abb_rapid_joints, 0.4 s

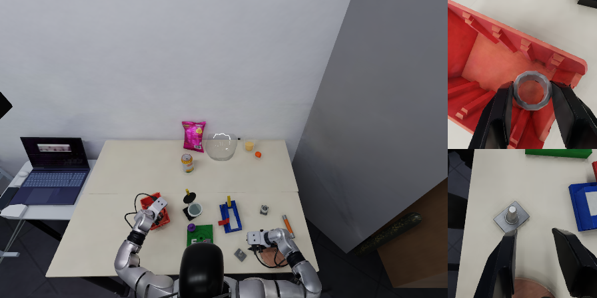R joints -7 -84 11 -16 29 1 65, 208 -171 86, 5 63 -77, 99 6 11, 33. L joints -49 62 -28 6 -23 65 -42, 358 251 65, 45 -15 -88, -59 -79 -17, 34. Camera -107 -39 1089, 65 -2 -76, -2 -100 2
T_ROB_R: MoveAbsJ [-7.2,-83.7,11.3,-16.1,29.4,0.9,64.6], vmax, fine, tool0;
T_ROB_R: g_MoveTo 33.1;
T_ROB_L: MoveAbsJ [-48.5,62.1,-27.9,6.2,-22.6,64.8,-41.7], vmax, fine, tool0;
T_ROB_L: g_MoveTo 33.6;

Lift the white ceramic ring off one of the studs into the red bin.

T_ROB_R: MoveAbsJ [-4.3,-82.6,11.3,-17.6,32.8,2.4,63.9], vmax, fine, tool0;
T_ROB_R: g_MoveTo 34.3;
T_ROB_L: MoveAbsJ [-47.1,61.3,-27.3,7.4,-21.9,62.7,-39.8], vmax, fine, tool0;
T_ROB_L: g_MoveTo 0.0;
